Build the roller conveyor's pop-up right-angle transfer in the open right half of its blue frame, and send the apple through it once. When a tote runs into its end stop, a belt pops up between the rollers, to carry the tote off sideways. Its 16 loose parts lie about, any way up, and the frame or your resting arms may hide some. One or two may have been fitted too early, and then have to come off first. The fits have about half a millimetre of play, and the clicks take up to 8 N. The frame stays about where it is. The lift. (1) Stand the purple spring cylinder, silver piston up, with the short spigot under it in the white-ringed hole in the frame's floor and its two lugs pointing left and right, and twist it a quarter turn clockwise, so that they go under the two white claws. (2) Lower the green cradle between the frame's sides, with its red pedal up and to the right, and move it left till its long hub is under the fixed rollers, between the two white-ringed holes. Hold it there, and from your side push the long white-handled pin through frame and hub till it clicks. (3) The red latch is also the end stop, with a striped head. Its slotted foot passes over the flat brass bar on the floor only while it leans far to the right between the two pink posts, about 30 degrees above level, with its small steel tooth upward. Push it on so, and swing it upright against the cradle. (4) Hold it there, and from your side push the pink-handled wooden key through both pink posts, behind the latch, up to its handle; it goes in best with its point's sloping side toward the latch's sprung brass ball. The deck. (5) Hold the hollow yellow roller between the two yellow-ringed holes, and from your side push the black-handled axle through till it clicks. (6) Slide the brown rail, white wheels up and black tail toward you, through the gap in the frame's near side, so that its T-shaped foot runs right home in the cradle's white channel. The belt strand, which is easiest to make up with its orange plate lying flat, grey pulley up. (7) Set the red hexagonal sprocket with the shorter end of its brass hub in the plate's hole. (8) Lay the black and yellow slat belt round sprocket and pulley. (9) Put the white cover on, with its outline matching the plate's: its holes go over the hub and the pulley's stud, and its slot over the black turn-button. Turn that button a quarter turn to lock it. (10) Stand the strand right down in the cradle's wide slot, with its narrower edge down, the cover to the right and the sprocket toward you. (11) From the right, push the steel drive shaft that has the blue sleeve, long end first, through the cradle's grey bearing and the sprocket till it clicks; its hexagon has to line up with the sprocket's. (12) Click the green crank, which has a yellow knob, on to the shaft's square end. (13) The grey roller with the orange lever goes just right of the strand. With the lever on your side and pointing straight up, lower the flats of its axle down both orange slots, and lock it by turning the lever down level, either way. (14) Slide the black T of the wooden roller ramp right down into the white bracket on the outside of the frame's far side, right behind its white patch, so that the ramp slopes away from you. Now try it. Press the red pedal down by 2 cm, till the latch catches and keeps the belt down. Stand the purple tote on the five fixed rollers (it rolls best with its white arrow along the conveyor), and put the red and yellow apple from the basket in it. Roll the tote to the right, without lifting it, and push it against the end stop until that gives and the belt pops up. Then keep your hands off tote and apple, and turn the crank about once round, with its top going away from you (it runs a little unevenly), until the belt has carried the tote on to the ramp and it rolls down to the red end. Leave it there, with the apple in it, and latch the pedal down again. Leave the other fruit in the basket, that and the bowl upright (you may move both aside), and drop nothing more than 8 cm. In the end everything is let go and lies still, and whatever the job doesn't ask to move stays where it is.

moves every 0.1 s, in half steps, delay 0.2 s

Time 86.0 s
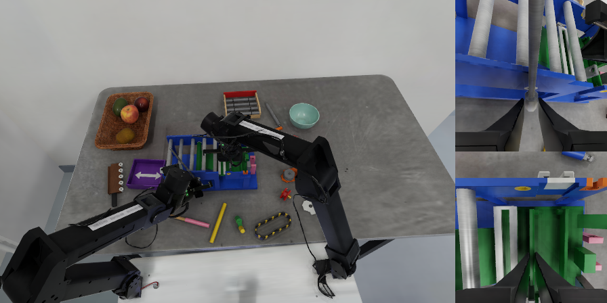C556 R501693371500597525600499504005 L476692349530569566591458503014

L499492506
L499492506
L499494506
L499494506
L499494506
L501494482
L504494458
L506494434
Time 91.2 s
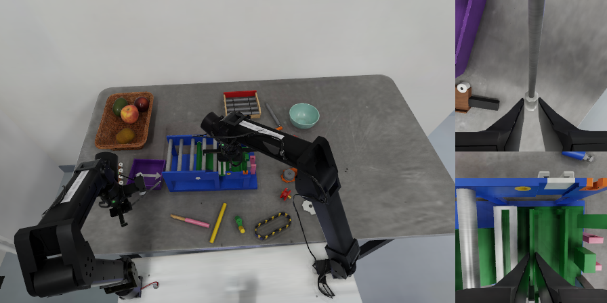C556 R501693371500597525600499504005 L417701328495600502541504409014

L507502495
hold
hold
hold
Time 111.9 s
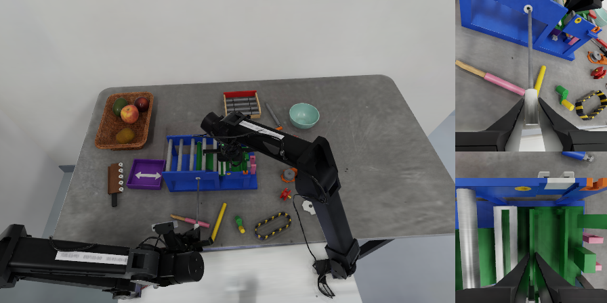C556 R501693371500597525600499504005 L478691310528563572590457503014

L498504500
hold
L498504500
L498504500
hold
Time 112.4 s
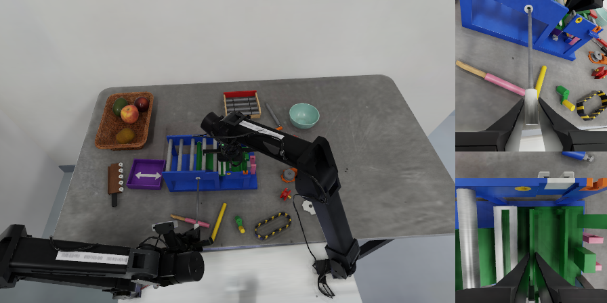C556 R501693371500597525600499504005 L477691310528563572590457503014

hold
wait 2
L499500504
L499500508
L501502508
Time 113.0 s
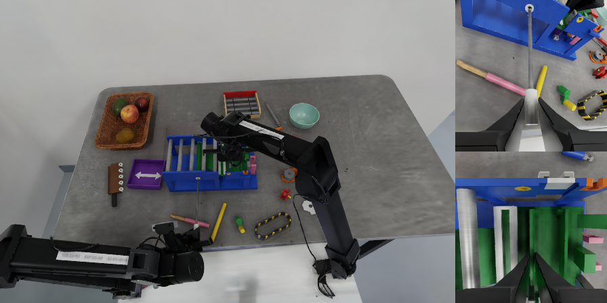C556 R501693371500597525600499504005 L477691310527563572590457503014

L503502509
L501502508
L501502508
L501502504
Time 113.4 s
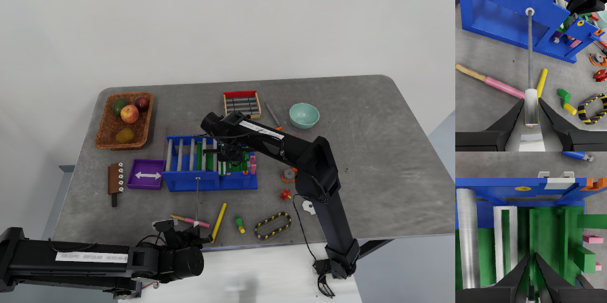C556 R501693371500597525600499504005 L477691312527563573590457503014

hold
hold
hold
R500500500 L498498500
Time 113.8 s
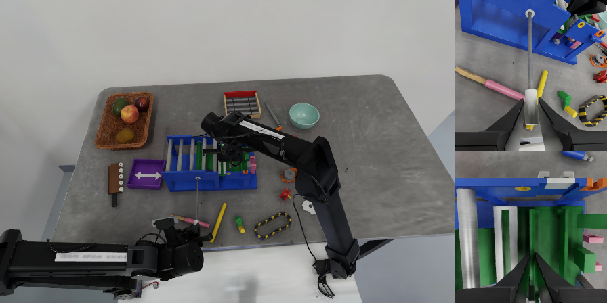C556 R501693371500597525600499504005 L477691313527563573590457503014

R500500502 L498496500
R500498502
R500498500
hold
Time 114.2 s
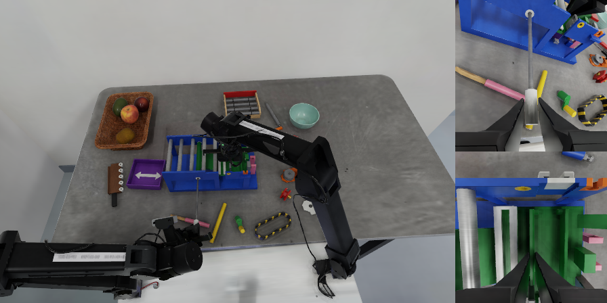C556 R501693371500597525600499504005 L477691313528563572590457503014

hold
L499500504
L499498508
L500498510
L500500512
L501500508
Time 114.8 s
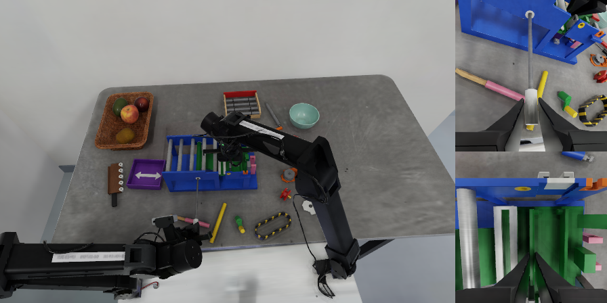C556 R501693371500597525600499504005 L477691314528564572590457503014

hold
hold
hold
L499500508
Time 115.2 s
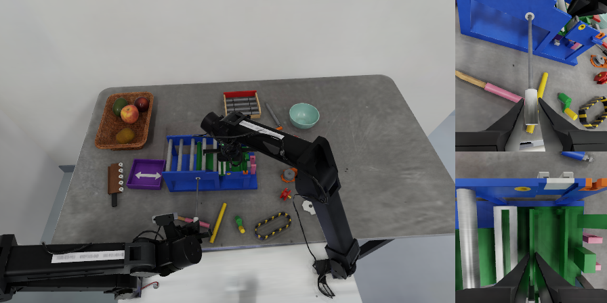C556 R501693371500597525600499504005 L477691315528564572591458503014

L500500512
L499500516
L499500516
L498500510
L498500510
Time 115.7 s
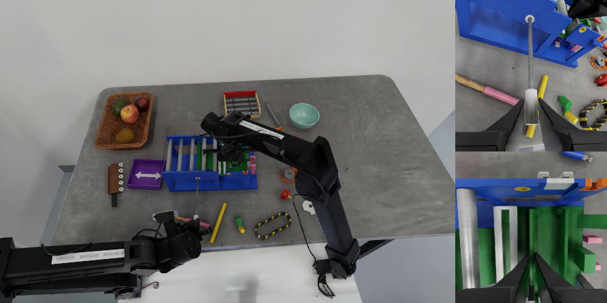C556 R501693371500597525600499504005 L477691317528564572590457503014

L499500514
L500498510
L500498510
L499500514
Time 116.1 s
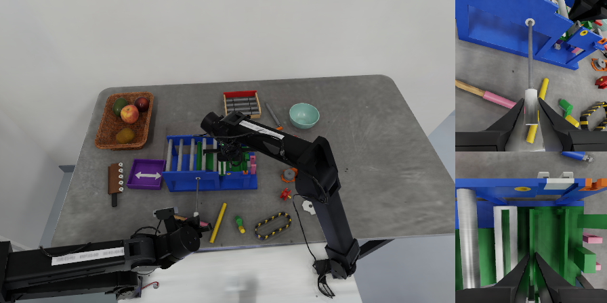C556 R501693371500597525600499504005 L476691319528564572590457503014

L500498512
L501498508
L499498504
L499498504
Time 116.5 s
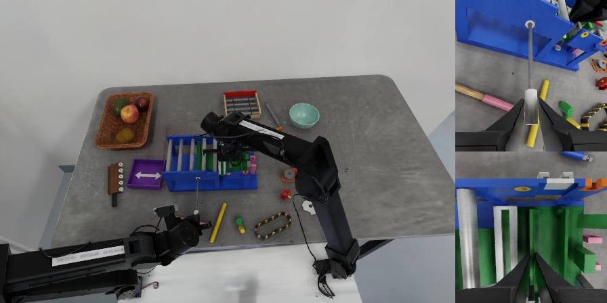C556 R501693371500597525600499504005 L476691321528564571590458503014

hold
hold
hold
L501498508
L499498514
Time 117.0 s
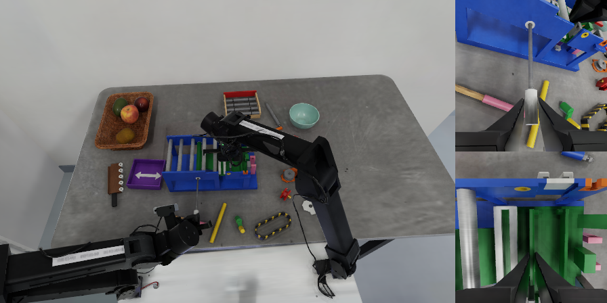C556 R501693371500597525600499504005 L476691321528564571590457503014

L500498512
L500498512
L499496516
L499496514
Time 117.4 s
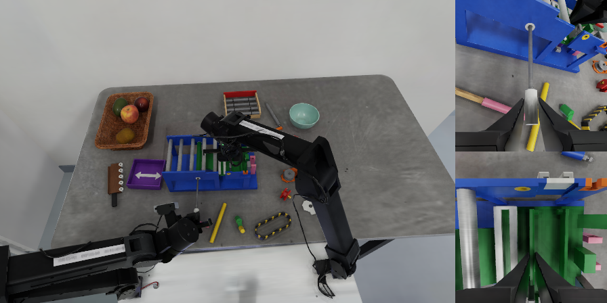C556 R501693371500597525600499504005 L476691323528564571590457503014

L499496516
L499496518
L499496516
L499496516
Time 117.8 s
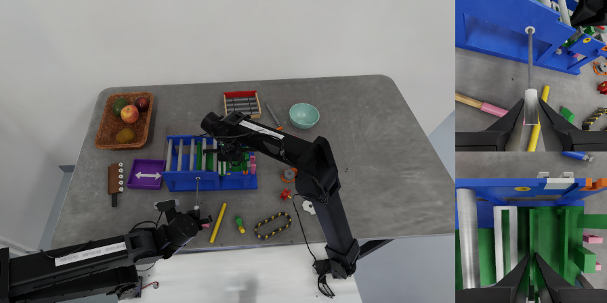C556 R501693371500597525600499504005 L476691325528564571590458503014

L499496518
L499496516
L499496516
L499496518
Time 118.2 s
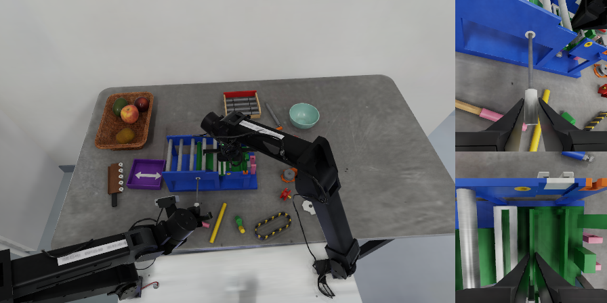C556 R501693371500597525600499504005 L476691327528564571590457503014

L499496514
L499496508
L499494504
L499496504
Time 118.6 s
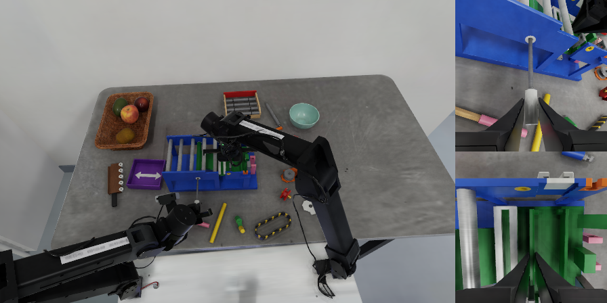C556 R501693371500597525600499504005 L476691329528564571590458503014

L499496504
L499494504
L499496504
L499496504
L499496504
L500496502
L500496502
L500496502
L500496502
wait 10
L499498508
L499496514
L499496514
L499496516
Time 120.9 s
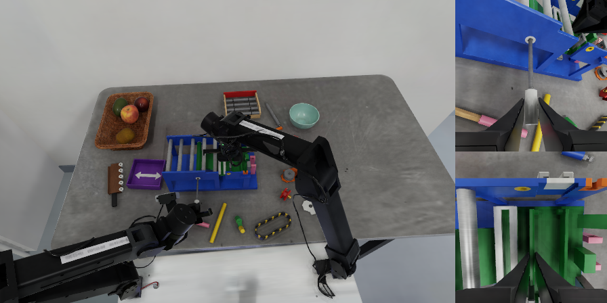C556 R501693371500597525600499504005 L476691330528565571591458503014

L498496520
L498496520
L500496520
L500496520
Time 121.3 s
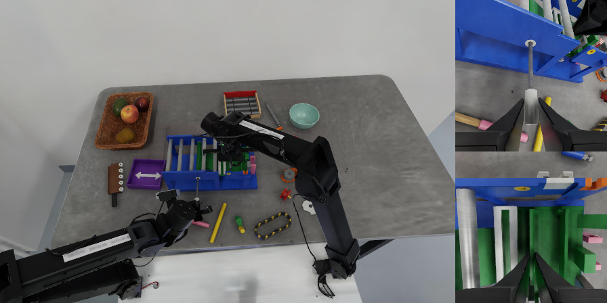C556 R501693371500597525600499503005 L476691332528565571591458503014

L499498518
L501498518
L500498520
L499498516
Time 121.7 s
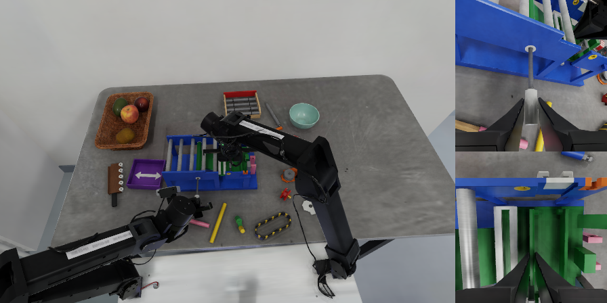C556 R501693371500597525600499503005 L476691334527565571591458503014

L499498516
L501498518
L501498518
L499498516
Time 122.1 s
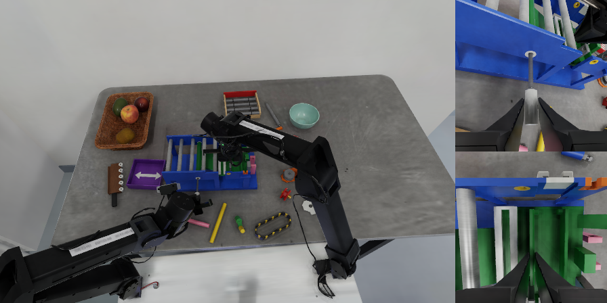C556 R501693371500597525600499503005 L476691336527565571591458503014

L501500518
L499500516
L499500516
L501500516
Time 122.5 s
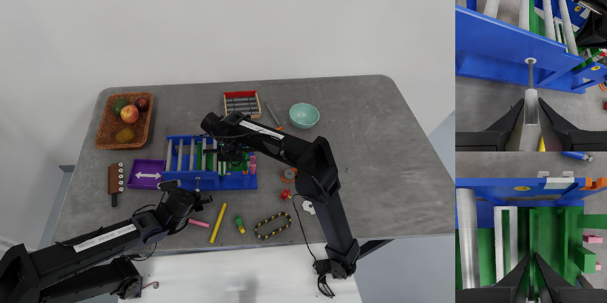C556 R501693371500597525600499504005 L476691339527565571591458503014

L499500516
L499500516
L501500516
L499500516
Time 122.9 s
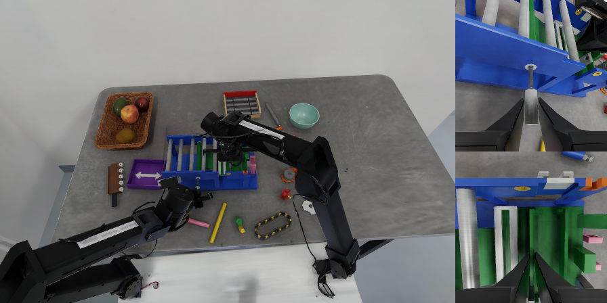C556 R501693371500597525600499504005 L476691341527564572591458503014

L499500514
L499500516
L499500514
L501500508
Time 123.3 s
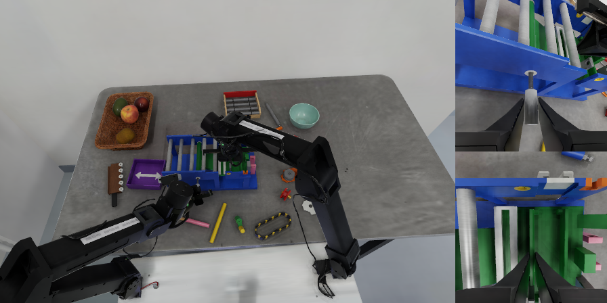C556 R501693371500597525600499504005 L476691344527564571591458503014

L501500506
hold
hold
hold
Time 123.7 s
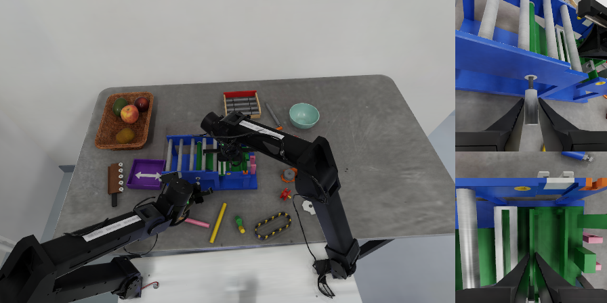C556 R501693371500597525600499504005 L476691345527564572591458503014

hold
hold
L502502500
L506502501
L504502501
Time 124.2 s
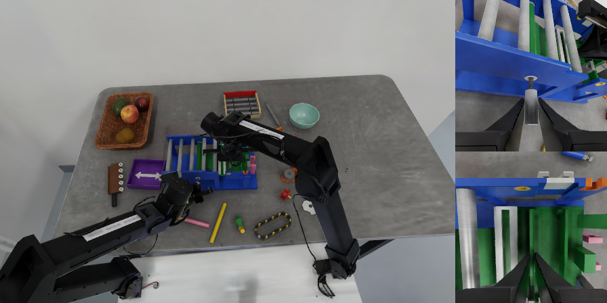C556 R501693371500597525600499504005 L476691345527564571591458503014

L505502497
L505502497
L505502497
L505502497
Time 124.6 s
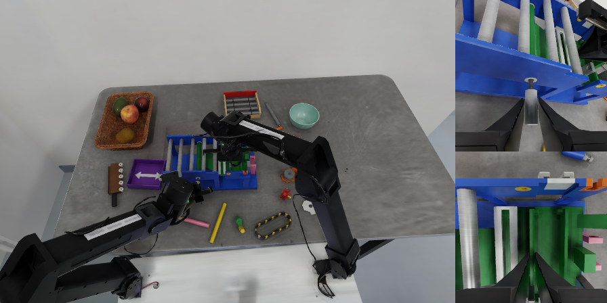C556 R501693371500597525600499504005 L476691346527564572591458504014

L505502497
L505502497
L505502497
L505502497
L505502497
L503502496
L503502496
L503502496
L503502496
L503502496
L503502496
L503502496
L503502496
L503502496
L503502496
L502502498
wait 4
L502500502
L501500508
L500500512
L499500514502500500490
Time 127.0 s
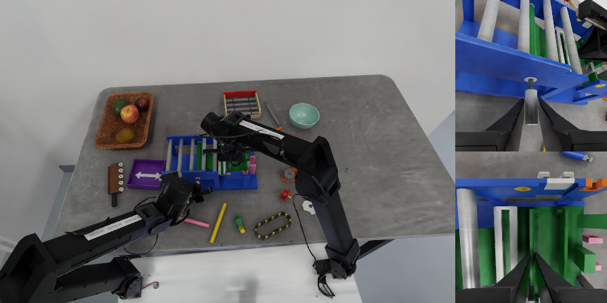C556 R501693371500597525600499504005 L476691346527564572591458503014

L498496514504500501490
L498496514
L498494514
L498492514
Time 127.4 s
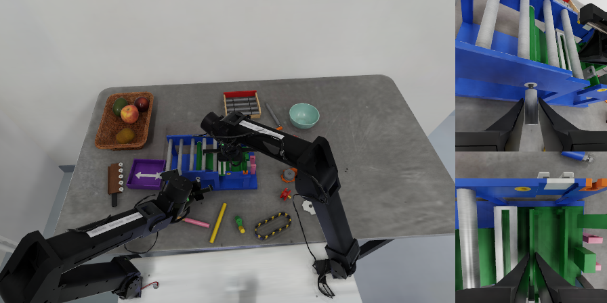C556 R501693371500597525600499504005 L476691348527564572590457503014

L498494512
L498494510
L499494508
L499494508
